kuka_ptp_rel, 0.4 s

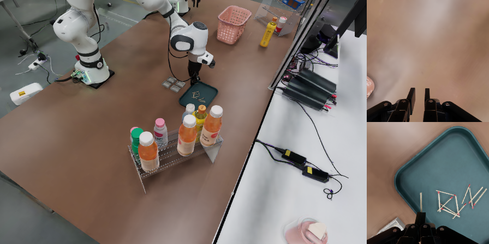R joints 9 28 12 -118 -10 145 -22, 545 -302 59, -1 -1 -100, 78 -63 0, 1. L joints -58 -9 4 -129 0 125 2, 320 124 292, 4 -7 -100, -80 -60 1, 18. Camera 888 -1139 884, -24 54 -81, 87 49 6

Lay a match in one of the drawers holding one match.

R: PTP_REL {A1 1.04, A2 -0.60, A3 -0.89, A4 -0.90, A5 0.10, A6 0.53, A7 4.74}
R: GRIP(0.0)
L: GRIP(17.8)
